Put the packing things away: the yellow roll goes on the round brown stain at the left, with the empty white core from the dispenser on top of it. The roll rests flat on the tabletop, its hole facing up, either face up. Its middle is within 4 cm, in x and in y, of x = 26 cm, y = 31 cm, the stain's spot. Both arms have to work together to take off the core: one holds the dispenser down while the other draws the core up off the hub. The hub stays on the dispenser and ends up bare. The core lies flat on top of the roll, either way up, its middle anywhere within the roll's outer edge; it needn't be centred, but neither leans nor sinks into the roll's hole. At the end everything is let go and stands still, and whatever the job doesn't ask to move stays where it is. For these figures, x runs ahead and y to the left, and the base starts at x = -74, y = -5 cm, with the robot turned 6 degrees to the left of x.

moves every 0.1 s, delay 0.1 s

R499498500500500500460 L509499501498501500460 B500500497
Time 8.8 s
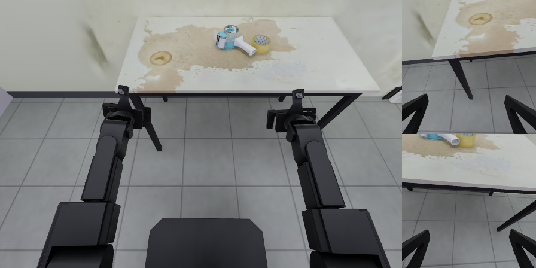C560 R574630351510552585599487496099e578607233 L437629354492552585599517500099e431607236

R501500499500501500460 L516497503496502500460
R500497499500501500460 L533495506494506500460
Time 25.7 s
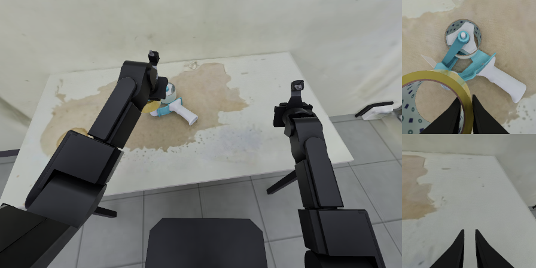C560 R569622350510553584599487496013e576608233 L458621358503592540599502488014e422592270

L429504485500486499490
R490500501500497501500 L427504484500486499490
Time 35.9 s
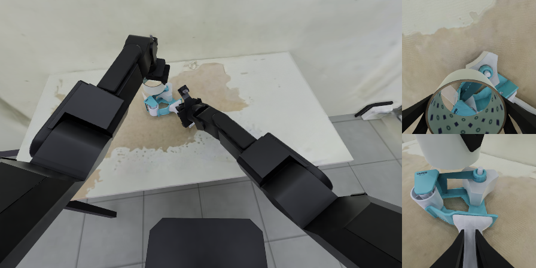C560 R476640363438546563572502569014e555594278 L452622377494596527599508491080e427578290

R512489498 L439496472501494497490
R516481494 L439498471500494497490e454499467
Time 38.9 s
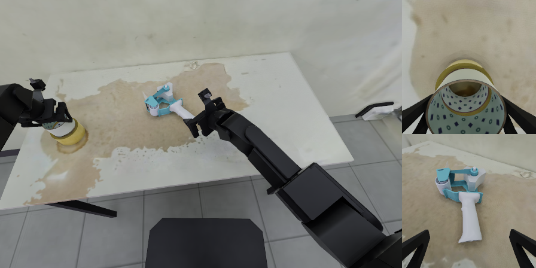C560 R494627347439547564572500569100e577601260 L374633340499598520598497518080e383568254

hold
hold
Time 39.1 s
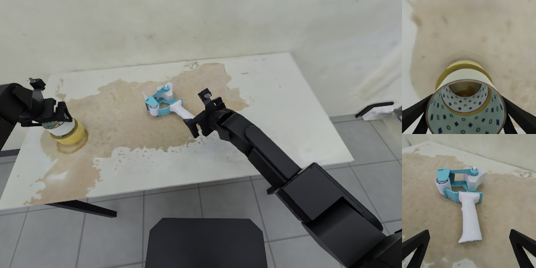C560 R494627347439547564572500569100e577601260 L374632340499598521598497518080e383568254

hold
L499503498
L498506496
L499507496
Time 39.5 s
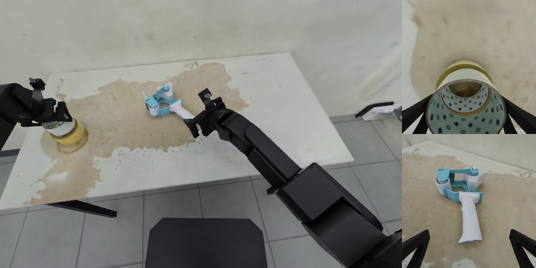C560 R494627347439547564572500569100e577601260 L374633341499598521598497518080e383568254

L500508496
L500507497499500500509
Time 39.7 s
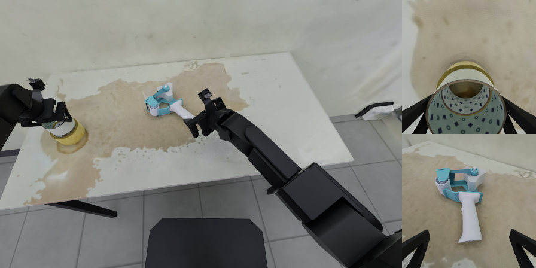C560 R494627347439547564572500569100e577601260 L373633341499598522598497518080e383568254

L501506496
L502505497499500500520
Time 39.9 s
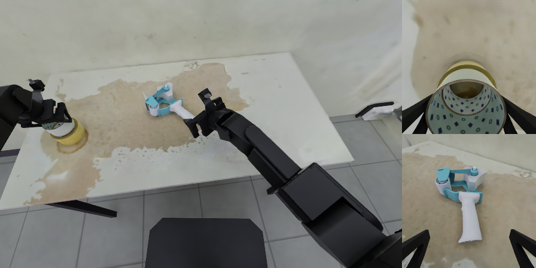C560 R494627347439547564572500569100e577601260 L373633340499598521598497518080e383568254

L503505497499500500520
L503504498499500500514
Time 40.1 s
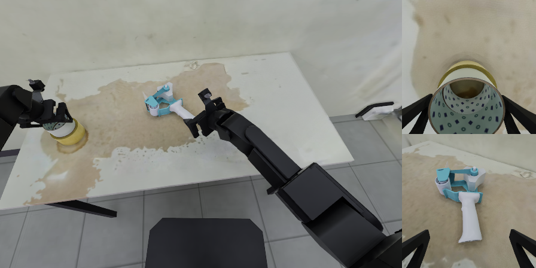C560 R494627347439547564572500569100e577601260 L373634340499598521598497518091e383568254

L503505497
L503503499
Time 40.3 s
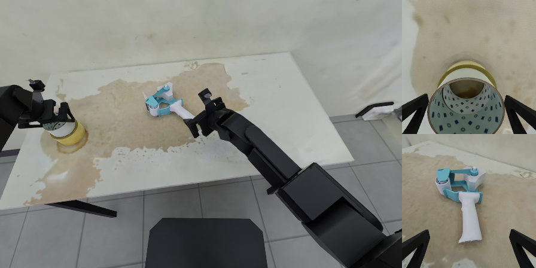C560 R494627347439547564572500569100e577601260 L373634340499598521598497518098e383568254

L501502498
L501502498
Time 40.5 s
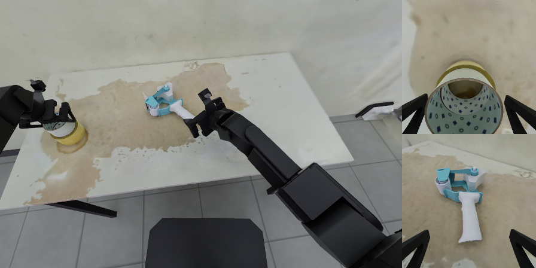C560 R494627347439547564572500569100e577601260 L374634340499598521598497518099e383568254

L501502498
L500502498
L500492499
L500482500
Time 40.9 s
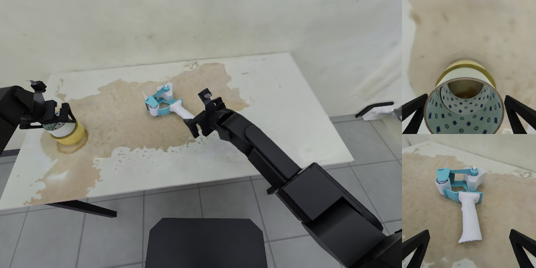C560 R494627347439547564572500569100e577601260 L374634340499598520598497519099e383568254

L499465502
L496454502
